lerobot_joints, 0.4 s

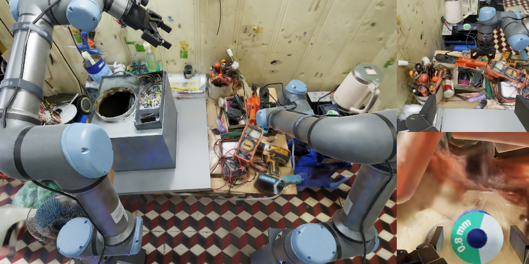R joints -78 -113 -112 -45 102 -84, 555 -346 22, -2 21 -98, 100 8 -1, 76. L joints -85 -105 -60 -105 40 89, 611 93 507, 7 -77 -64, -100 -8 0, 87. Camera -108 -33 999, 55 3 -84, 3 -100 -1
{"right_j1.pos": -78.2, "right_j2.pos": -112.5, "right_j3.pos": -111.6, "right_j4.pos": -44.7, "right_j5.pos": 101.9, "right_j6.pos": -83.6, "right_grip.pos": 87, "left_j1.pos": -85.0, "left_j2.pos": -104.6, "left_j3.pos": -60.4, "left_j4.pos": -104.6, "left_j5.pos": 39.8, "left_j6.pos": 88.8, "left_grip.pos": 99}

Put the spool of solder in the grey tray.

{"right_j1.pos": -78.2, "right_j2.pos": -113.0, "right_j3.pos": -111.8, "right_j4.pos": -44.0, "right_j5.pos": 101.9, "right_j6.pos": -84.1, "right_grip.pos": 39, "left_j1.pos": -85.0, "left_j2.pos": -104.6, "left_j3.pos": -60.4, "left_j4.pos": -104.6, "left_j5.pos": 39.8, "left_j6.pos": 88.8, "left_grip.pos": 100}
